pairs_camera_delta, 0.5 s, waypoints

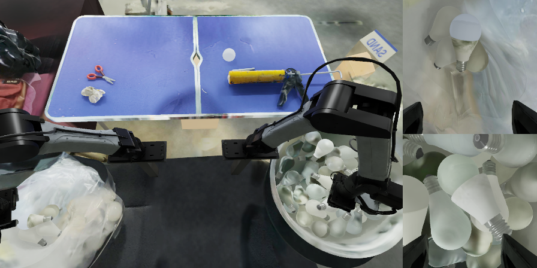R 472 223 718, 15 50 85, -48 79 -38, 62. L -627 261 676, -24 46 86, -31 -87 38, 73. Camera 938, 2 -41 -91

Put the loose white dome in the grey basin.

R: position x=-3 y=-144 z=-42 rotation rx=+0.3 ry=-9.5 rz=-24.1 grip=+20 | L: rotation rx=+0.0 ry=-0.1 rz=+0.0 grip=+1
